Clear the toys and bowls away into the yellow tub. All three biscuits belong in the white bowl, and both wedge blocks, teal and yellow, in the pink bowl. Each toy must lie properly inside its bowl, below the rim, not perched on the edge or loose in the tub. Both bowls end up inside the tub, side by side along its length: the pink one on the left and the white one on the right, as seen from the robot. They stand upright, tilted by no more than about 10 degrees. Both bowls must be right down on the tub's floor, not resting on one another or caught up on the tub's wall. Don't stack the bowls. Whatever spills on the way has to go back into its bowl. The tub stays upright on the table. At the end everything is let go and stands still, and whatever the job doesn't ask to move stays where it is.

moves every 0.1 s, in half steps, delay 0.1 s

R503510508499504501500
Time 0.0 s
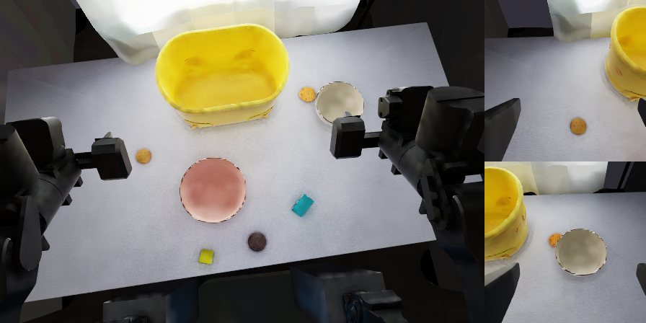C573 R555625311493566575600500510086 L432623298494565576599498510087

R513538533493512507500
R526576564484522515500
R540610582478532521500
R550634582477538522500
R555646571479540524500
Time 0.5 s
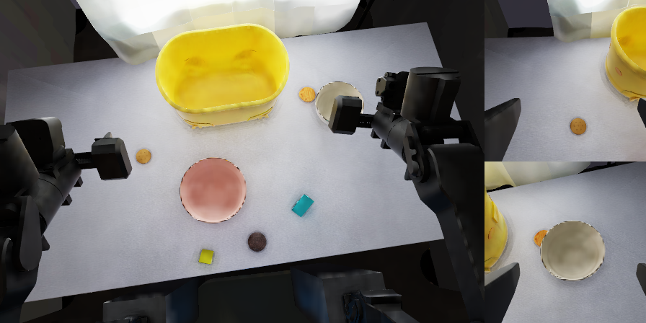C573 R560639321498572569600507495086 L432623298494565576599498510087

R555642555481538521500
R546618536485532516500
R529574518491522510500
R510528507496508504500
R503504503
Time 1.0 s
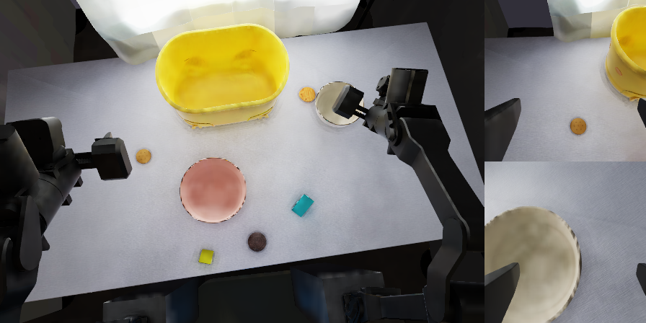C573 R572671332505583556591519463086 L432623298494565576599498510087

hold
hold
hold
hold
R499508507501500501460
R498518511501500501460
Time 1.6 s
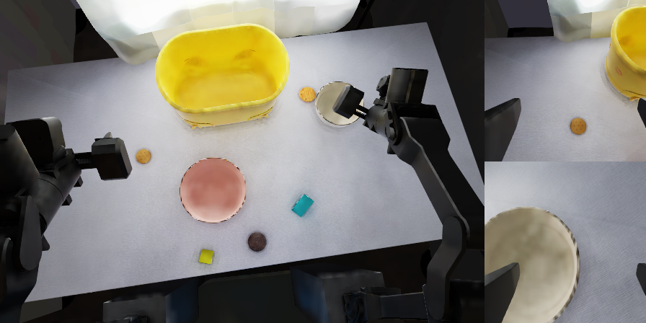C573 R572671333506582556591519463079 L432623298494565576599498510087

R499524513500500500460
R501526511500500500479
R501524511
R499522510
R500518506
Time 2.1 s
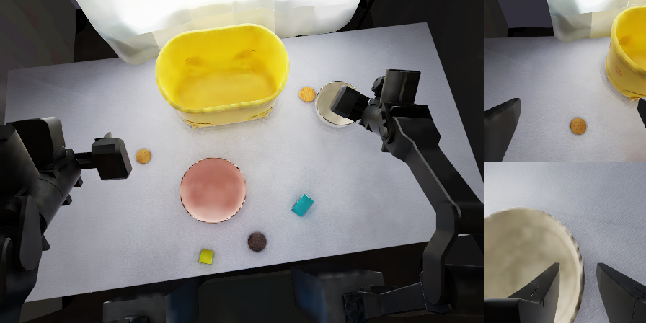C573 R572677336505582557591520463027 L432623298494565576599498510087

R500514503
R499506501500500500473
R500504500499500499473
R500500500500500500488
hold
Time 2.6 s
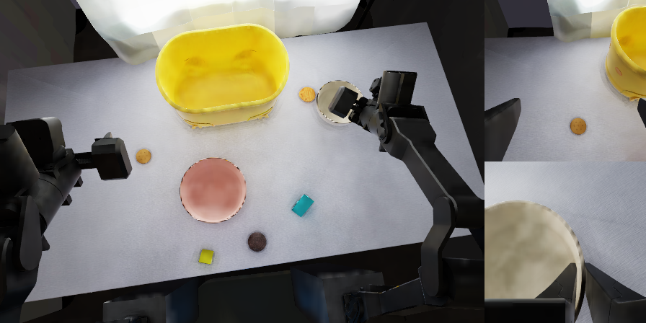C573 R572679336505582557591520463004 L432623298494565576599498510087

hold
hold
R492478488
R487454475500496500497
R477448460500492500497
R472454450500490500497
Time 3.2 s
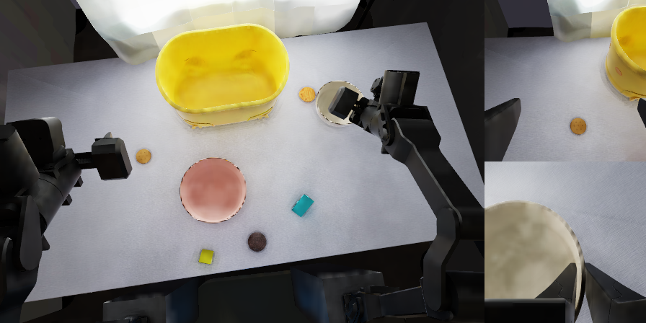C573 R570673333504582557591520465004 L432623298494565576599498510087

R481476467500494500497
R494494489
hold
hold
hold
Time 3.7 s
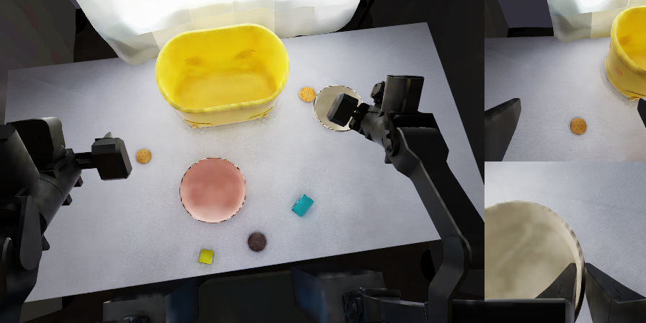C573 R567669328502582557593520468004 L432623298494565576599498510087

hold
R491498486500496500497
R468496452499490499497
R446496414499482499497
R438500393500478500497
R449508398500480500497
R467510429500486500497
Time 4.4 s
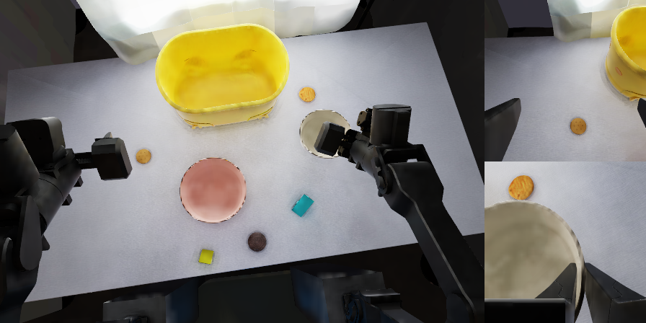C573 R557668311496582556596519479004 L432623298494565576599498510087

R486506471
R497500494
hold
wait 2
R501508501
R501518501
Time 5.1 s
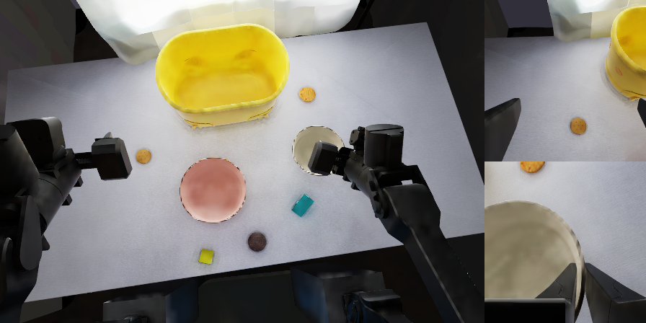C573 R554669304493582556597519483004 L432623298494565576599498510087

R500524506
R498524509
R496522513
R498520514
R498518514
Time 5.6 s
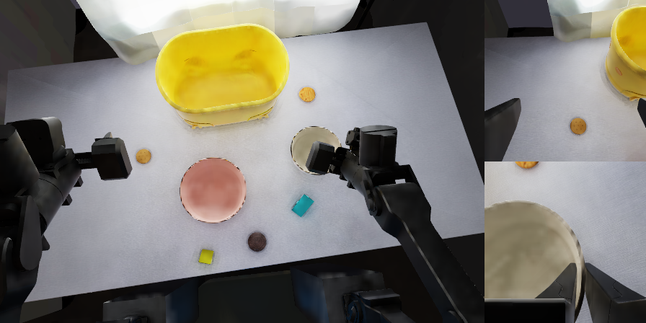C573 R554674306493582556597519484004 L432623298494565576599498510087

R499518513
R499518507
R500516503
R501510501500502500514
R500504500500500500509
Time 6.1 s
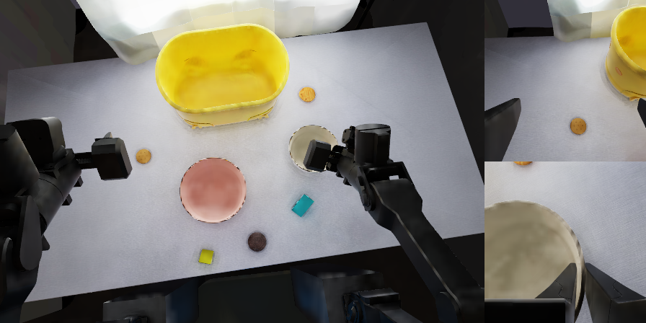C573 R554678309493582556597519484004 L432623298494565576599498510087

R499502499499500501508
R500502500499500501495
R500500500500500500505
hold
hold
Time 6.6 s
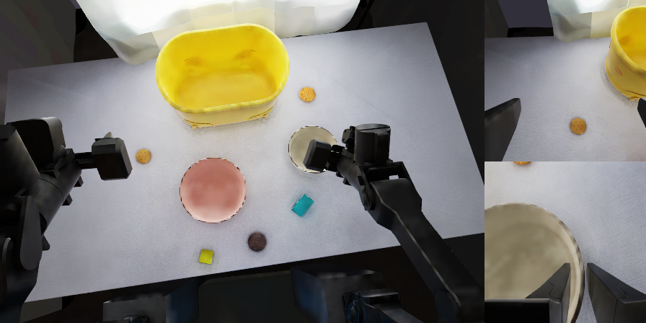C573 R554678309493582556597519484012 L432623298494565576599498510087

hold
hold
R501478493
R502458486
R500440497498492496517
R496436510495482493517
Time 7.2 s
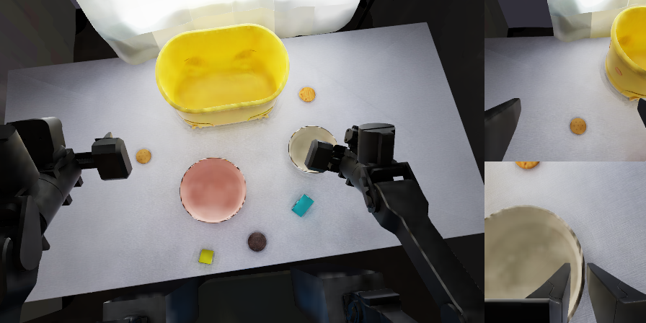C573 R554673307493583556597519484017 L432623298494565576599498510087

R490440532495474490527
R488452546495472488519
R491460546497476489523
R492466539497480492511
R495482520498488496506
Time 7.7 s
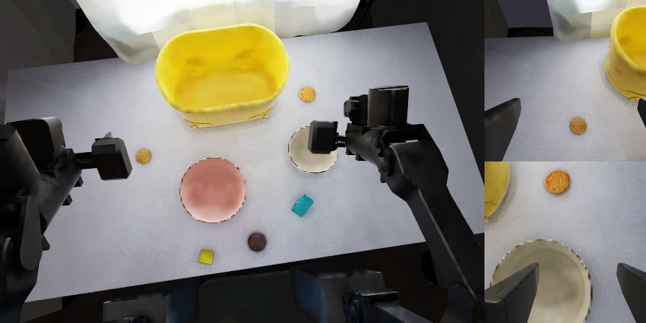C573 R552660316489585551599511504061 L432623298494565576599498510087

R499494507
hold
hold
hold
R496502507499496499500
R492506530497486494500
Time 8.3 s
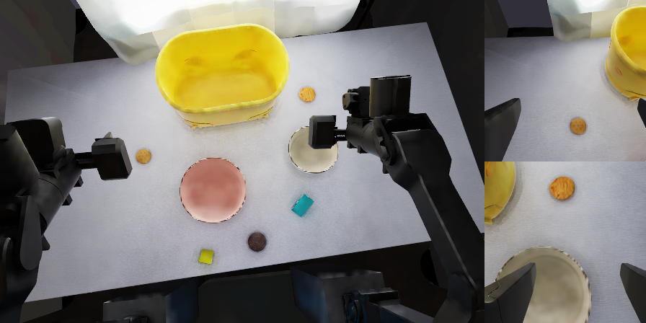C573 R552659318488586550599510508062 L432623298494565576599498510087

R487514559495472490500
R483524582495460488500
R478540593494452486500
R478554599496448486500
R479566592498448487500
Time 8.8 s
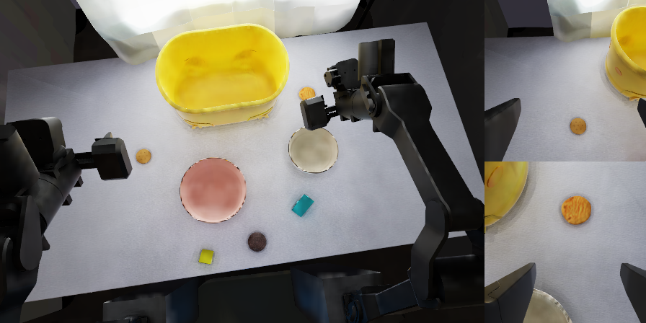C573 R548666335481589541593503537062 L432623298494565576599498510087

R483568579498454490500
R487556559500464494500
R492536536500478497500
R498516514501492499500
hold
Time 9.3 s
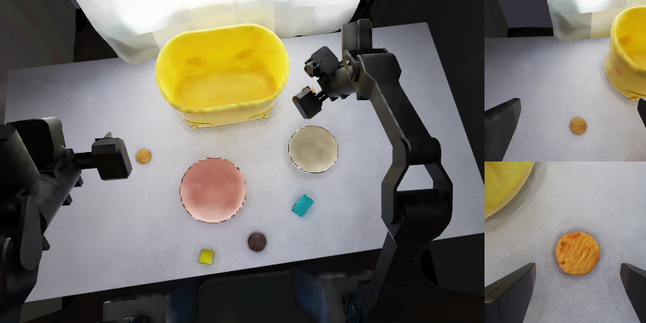C573 R544680350473591532577500564062 L432623298494565576599498510087

hold
hold
hold
R500508503
R497516506
R496522507
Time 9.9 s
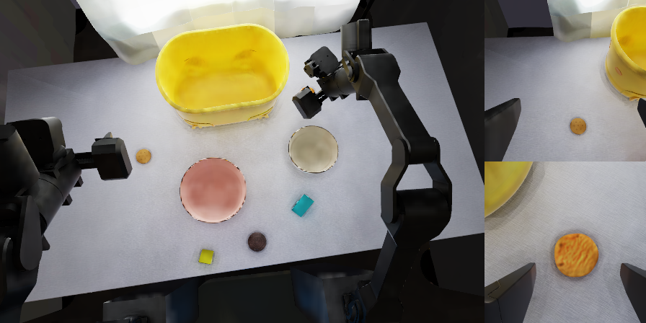C573 R544681350474591533577499564062 L432623298494565576599498510087

R496524507
R495524506
R495524506
R496522504
R499520504
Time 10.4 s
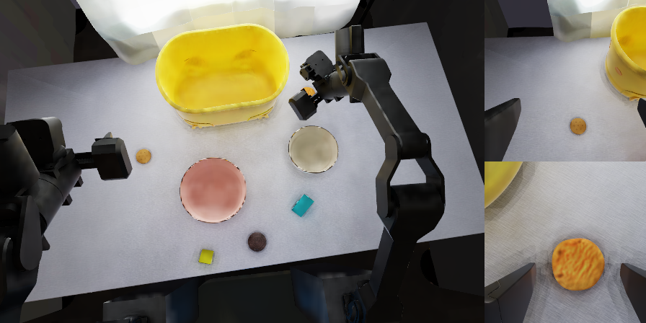C573 R543687352474591533577499564062 L432623298494565576599498510087

R499514504
R499512501
R497508500500500500469
R500504500500500500469
R501504499499500499482
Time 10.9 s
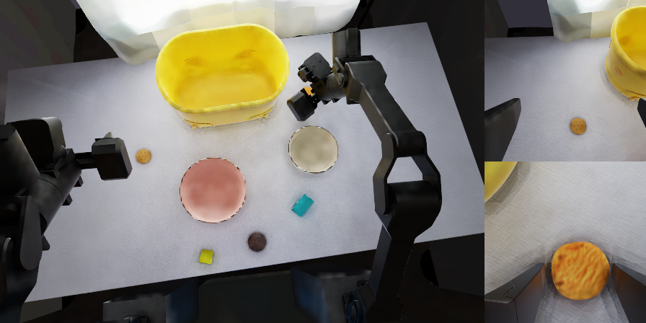C573 R542689352473590533577499564044 L432623298494565576599498510087

R501502499499500499493
R501502501500500500493
R500504500500500500493
R499480489497504500490
R502460474493506499490
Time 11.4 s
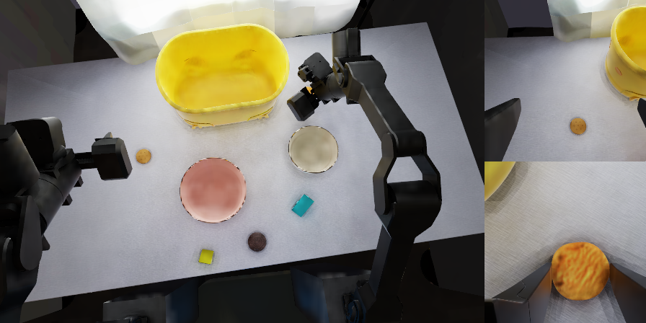C573 R542689352474591533577499564038 L432623298494565576599498510087

R497446449490514499504
R495442428487520496500
R496448415483524495500
R496448415483524495490
R496452427487520496490
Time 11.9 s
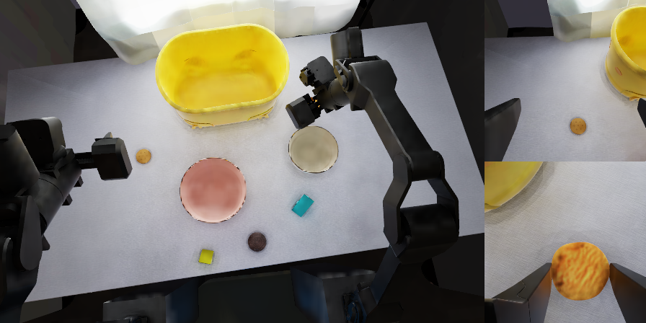C573 R542676337482595526585502552038 L432623298494565576599498510087

R495460437489518498504
R500478465493510499500
R499490489
R500500500500500500490
hold
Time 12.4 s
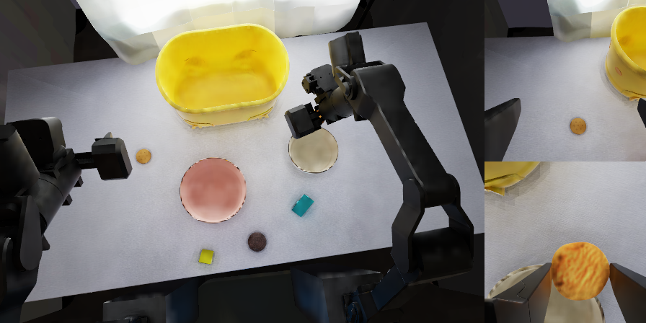C573 R542669327486597521590504542038 L432623298494565576599498510087

R499496501503500500504
hold
hold
R500500500500500500490
hold
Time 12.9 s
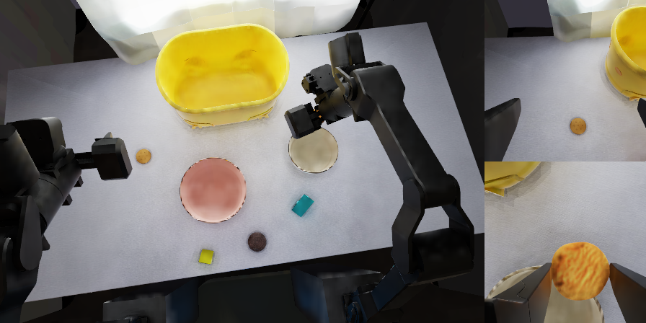C573 R542669327486597522590503543038 L432623298494565576599498510087

R497498479497506497504
R494502430488520495500
R494506390482532490500
R499506402485528489490
R502504453494514495490
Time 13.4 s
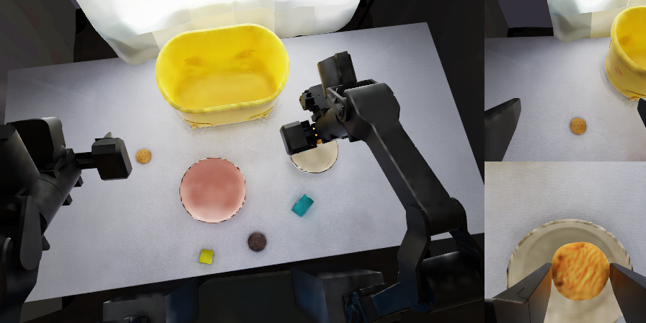C573 R541669312494599516596501530038 L432623298494565576599498510087

R501500490
R500500500500500500504
hold
hold
R500500500500500500490
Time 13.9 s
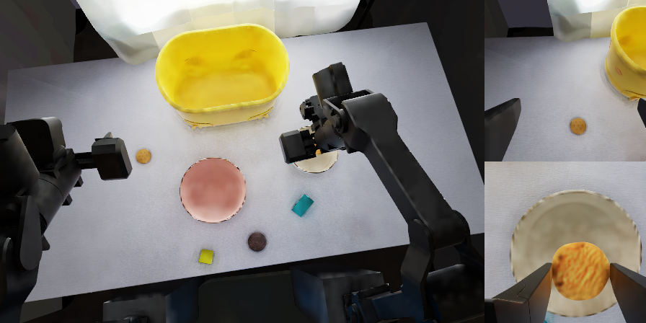C573 R541669309496599515597500526038 L432623298494565576599498510087

hold
R500510500500500500504
R499520501
R499526501
R501526501500500500490
